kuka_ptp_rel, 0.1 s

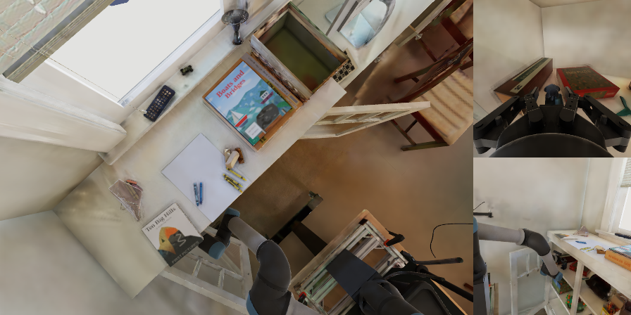R joints -156 16 42 -218 -94 1, 753 468 111, 88 32 -35, 34 -94 0, 59. Camera 714 58 1227, 5 -4 -100, -68 -73 0

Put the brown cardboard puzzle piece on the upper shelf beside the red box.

PTP_REL {A1 0.00, A2 -0.01, A3 0.09, A4 -0.05, A5 0.01, A6 0.07}
GRIP(58.7)
